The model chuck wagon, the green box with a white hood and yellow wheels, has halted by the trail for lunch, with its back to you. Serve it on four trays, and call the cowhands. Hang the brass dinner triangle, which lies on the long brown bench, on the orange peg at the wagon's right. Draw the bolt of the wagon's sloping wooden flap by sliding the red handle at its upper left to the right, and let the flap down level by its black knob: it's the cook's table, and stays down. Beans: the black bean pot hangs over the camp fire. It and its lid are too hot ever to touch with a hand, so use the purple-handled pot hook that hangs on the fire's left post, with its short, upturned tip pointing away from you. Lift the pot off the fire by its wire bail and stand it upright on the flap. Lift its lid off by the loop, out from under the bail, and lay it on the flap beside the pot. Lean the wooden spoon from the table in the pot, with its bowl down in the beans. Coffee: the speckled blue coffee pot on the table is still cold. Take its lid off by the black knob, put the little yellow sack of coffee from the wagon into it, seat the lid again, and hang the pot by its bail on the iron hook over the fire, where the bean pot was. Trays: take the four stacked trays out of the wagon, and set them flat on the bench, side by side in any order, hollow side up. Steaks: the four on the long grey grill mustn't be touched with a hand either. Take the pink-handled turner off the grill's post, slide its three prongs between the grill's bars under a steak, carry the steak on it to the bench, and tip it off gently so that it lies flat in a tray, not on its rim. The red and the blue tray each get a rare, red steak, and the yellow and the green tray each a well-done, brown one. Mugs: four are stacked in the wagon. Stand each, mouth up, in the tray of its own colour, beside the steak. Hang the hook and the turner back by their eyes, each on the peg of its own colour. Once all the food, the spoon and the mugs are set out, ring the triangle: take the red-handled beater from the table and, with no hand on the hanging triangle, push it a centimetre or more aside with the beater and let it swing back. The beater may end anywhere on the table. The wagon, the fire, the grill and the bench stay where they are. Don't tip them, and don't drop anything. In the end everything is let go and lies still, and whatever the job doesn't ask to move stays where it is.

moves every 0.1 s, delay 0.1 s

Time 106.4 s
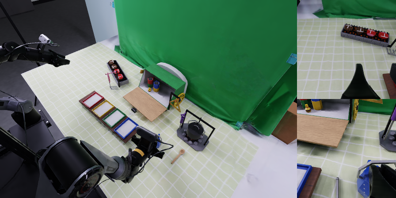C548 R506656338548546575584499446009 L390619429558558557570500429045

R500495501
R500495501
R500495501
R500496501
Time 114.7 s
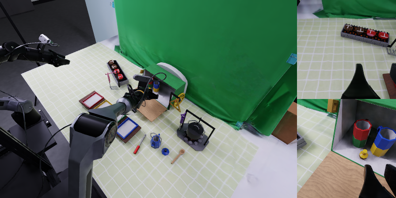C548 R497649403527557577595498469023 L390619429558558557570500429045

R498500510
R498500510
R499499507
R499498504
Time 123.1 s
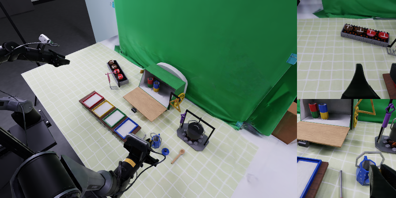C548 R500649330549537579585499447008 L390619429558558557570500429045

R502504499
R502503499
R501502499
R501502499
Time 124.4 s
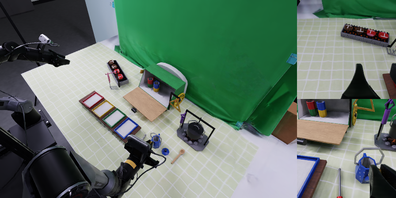C548 R501651330550538578584500446008 L390619429558558557570500429045

R511502521
R510501519
R508500517
R506502514497499502492
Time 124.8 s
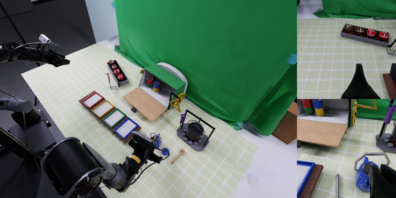C548 R504654334550539578584500446008 L390619429558558557570500429045

R504504511493499504492
R502508507491499506492
R501507506490499507492
R500507506490499507492
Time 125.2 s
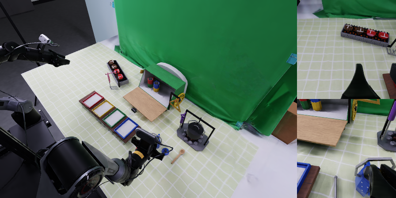C548 R506656337548546574584499446008 L390619429558558557570500429045

R500506507490499507492
R499503506493499505492
R499499505497499503492
R498497504
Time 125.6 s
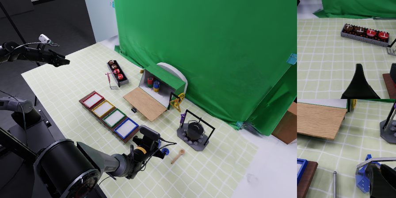C548 R507659337545557569584499446008 L390619429558558557570500429045

R498497504
R498497504
R498497503
R499497503
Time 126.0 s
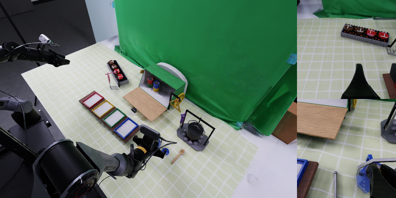C548 R507659338544557569584500446008 L390619429558558557570500429045

R499497503
R500497502
R500498501
hold
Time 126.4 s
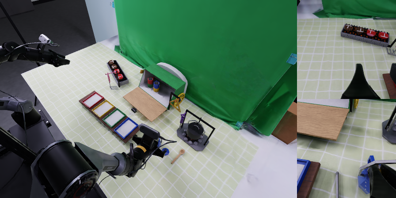C548 R506659338543557569585500447008 L390619429558558557570500429045

hold
hold
R500499500500500500514
R500499500500500500508
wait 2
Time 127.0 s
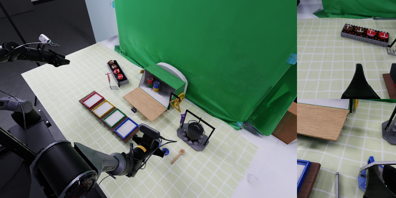C548 R506658338544557570585500447017 L390619429558558557570500429045

hold
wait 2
R499495496
R497490492
R493487482
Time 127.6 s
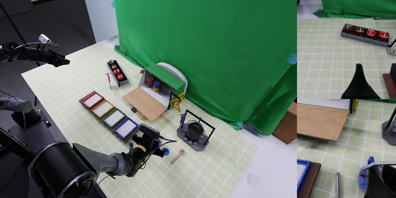C548 R506657338543557570585500447016 L390619429558558557570500429045

R490487471
R500503468499501500500
R510517472500501500500
R514520479
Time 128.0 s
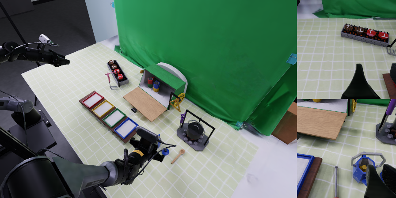C548 R505653331544556570585500447016 L390619429558558557570500429045

R513519485502500499508
R510517488501500499508
R508515490
R507513491501500499500
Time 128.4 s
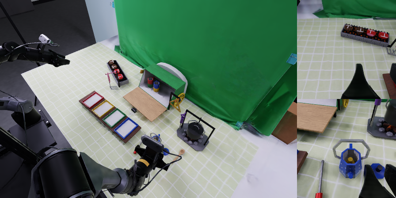C548 R510658326545554571584500446023 L390619429558558557570500429045

R505512492
R504510493
R503510493
R503510493
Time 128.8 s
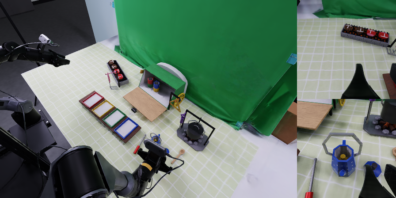C548 R512661324546553571584500446023 L390619429558558557570500429045

R504510494
R503508495
R502505497
R501502498
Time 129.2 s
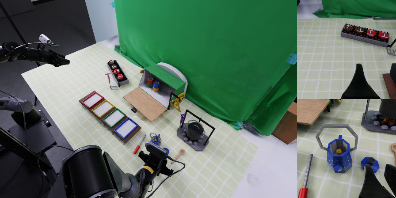C548 R513663323545554571584501446023 L390619429558558557570500429045

R501502499
R501502499
R501502499
hold
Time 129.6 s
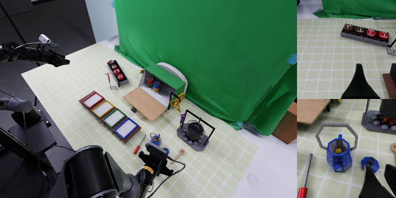C548 R513664323545554571584501446023 L390619429558558557570500429045

hold
hold
hold
hold
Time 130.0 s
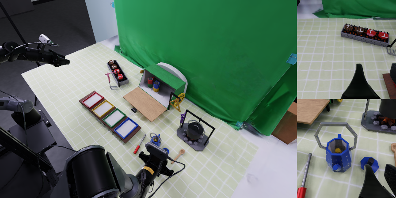C548 R513664323545553571584500446023 L390619429558558557570500429045

R503502506503500498500
R506504512505499497500
R508503514505499496500
R508502514505500496500
R505503512504500497500
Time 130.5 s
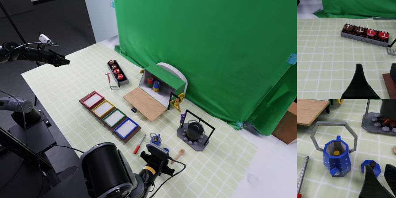C548 R515666325546550574585500447023 L390619429558558557570500429045

R504503510503500498500
R503502508503499498500
R502504506
R501505505
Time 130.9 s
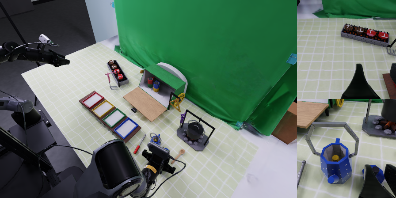C548 R517667328547546575585500447023 L390619429558558557570500429045

R500506503
R500504503
R500501502
R501499503
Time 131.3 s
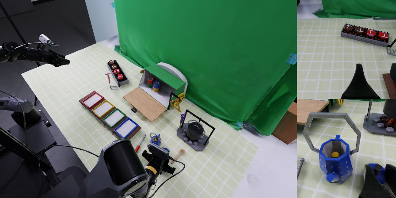C548 R517669328547546576585501447023 L390619429558558557570500429045

R500499503
R500499502500500500490
R500499502500500500490
R500499502500500500495
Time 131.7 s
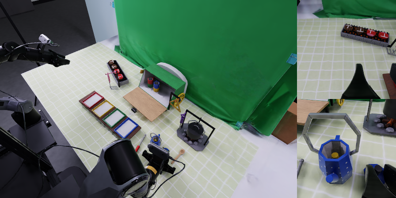C548 R517669328547545576585500447017 L390619429558558557570500429045

hold
hold
hold
R500500500500500500486
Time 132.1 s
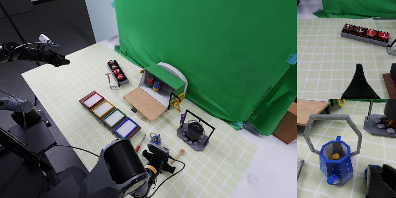C548 R517669329547545576585500447014 L390619429558558557570500429045

R500500500500500500486
R500500500500500500492
R500500500500500500492
R500500500500500500492
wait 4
R499477499
R498455499
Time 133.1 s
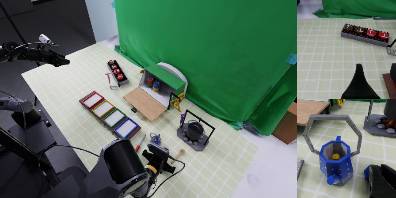C548 R517668329547545576585500447009 L390619429558558557570500429045

R485457500500502501492
R474473501
R469488501499501503492
R479495499499502502492
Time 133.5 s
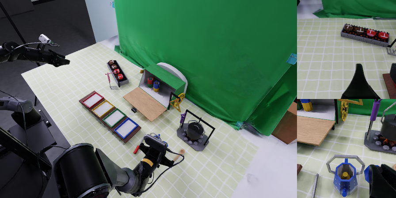C548 R513655330548544576585499447009 L390619429558558557570500429045

R483499499
R484501500
R484501500
R486501499
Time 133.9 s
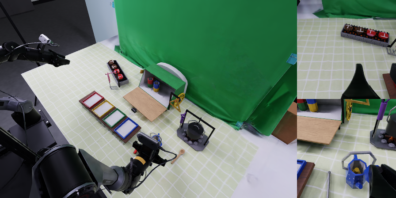C548 R507654331549545575584500445009 L390619429558558557570500429045

R488501499499501500492
R489501499
R490501499
R490501498
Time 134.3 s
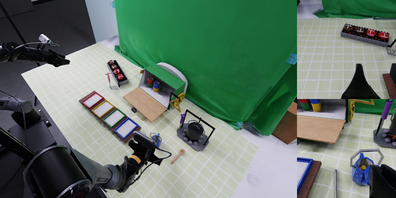C548 R504653332550545574583500444009 L390619429558558557570500429045

R491501498
R493501498
R496502497
R498502497
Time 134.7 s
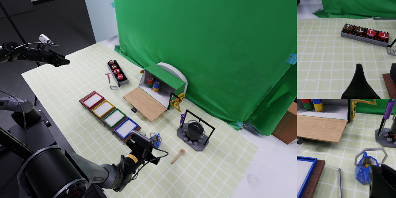C548 R502653332550545574583500444009 L390619429558558557570500429045

R498502497
R498502497
R498502497
R498502498
hold
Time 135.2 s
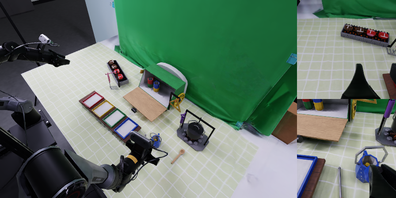C548 R501653331550545574583500444009 L390619429558558557570500429045

hold
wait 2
R503500505
R506501509501498500492
R509501513501497500492
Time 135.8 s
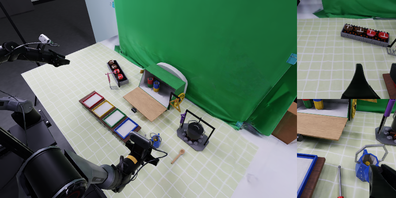C548 R501654331550546574583500444009 L390619429558558557570500429045

R510501515501496500492
R508501511
R508502510500498501492
R508502509500498501492
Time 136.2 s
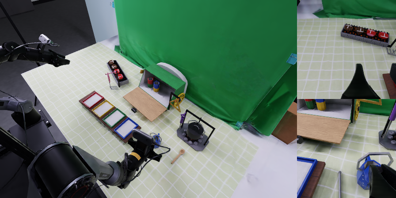C548 R503654335547545576585499448009 L390619429558558557570500429045

R509502509
R506503506
R505504505
R504504506500499501492
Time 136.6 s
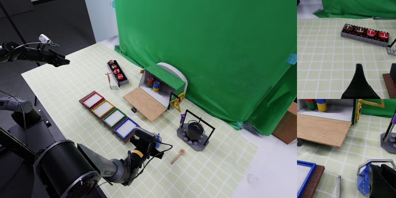C548 R505654337546545577586499449009 L390619429558558557570500429045

R503504505
R502504503
R502504502
R502503502
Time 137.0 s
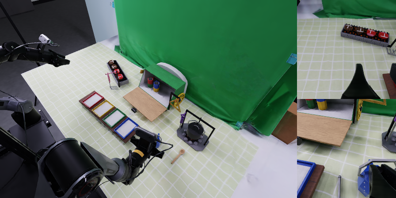C548 R505655338545546577587499450009 L390619429558558557570500429045

R503503502
R503503502
R503503502
R503502502
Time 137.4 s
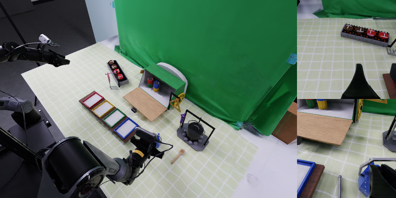C548 R505656338545545577587500450009 L390619429558558557570500429045

R503502501
R503502501
R503502501
R503502501
R502502500
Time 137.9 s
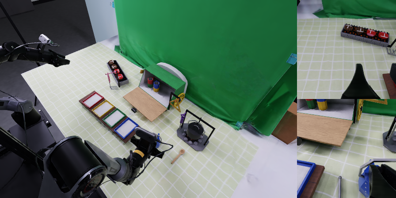C548 R505656339545545577587500450009 L390619429558558557570500429045

hold
hold
hold
hold
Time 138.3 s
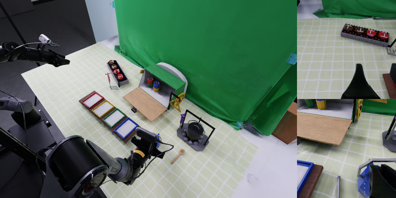C548 R505657338545545577587500450009 L390619429558558557570500429045

R500500500500500500514 L512507497499503504500
R500499501500500500512 L524514494498505508500
R494492489500500500508 L531518494499506509500
R488485477 L533518496502506508500
R489488478 L523510499503503504500
